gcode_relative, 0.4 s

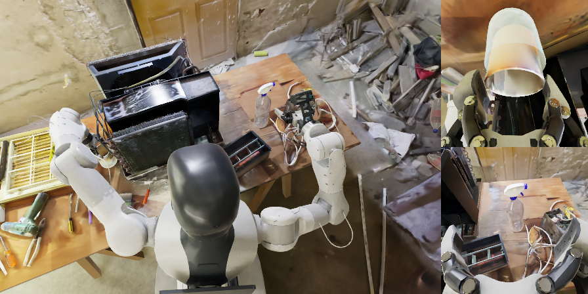R 448 -339 408, 93 27 -25, 28 -96 0, 126. L 446 508 104, -4 -23 -97, 98 -18 0, 78. Camera -185 -46 1226, 49 -2 -87, -4 -100 -1

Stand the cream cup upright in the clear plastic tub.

T2 G91 G1 X-0.1 Y0.3 Z-9.3 A0.3 B0.3 C0.3 S93.4
